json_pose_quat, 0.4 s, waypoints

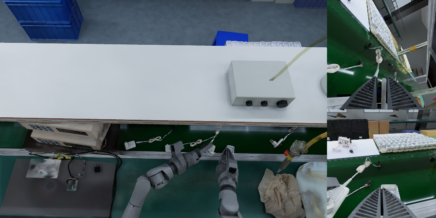R 445 -269 89, 87 -17 -46, -19 -98 -1, 1. L 465 -172 108, 57 -77 -29, -16 -45 88, 19. Camera 67 43 1278, 46 2 -89, 3 -100 0
{"right": {"position": [0.445, -0.269, 0.089], "rotation": [0.047, 0.849, -0.086, 0.519], "gripper": 0.001}, "left": {"position": [0.465, -0.172, 0.108], "rotation": [0.517, 0.798, 0.092, 0.297], "gripper": 0.019}}

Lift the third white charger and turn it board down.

{"right": {"position": [0.387, -0.253, 0.074], "rotation": [0.059, 0.850, -0.095, 0.516], "gripper": 0.000}, "left": {"position": [0.447, -0.151, 0.118], "rotation": [0.580, 0.762, 0.128, 0.258], "gripper": 0.000}}
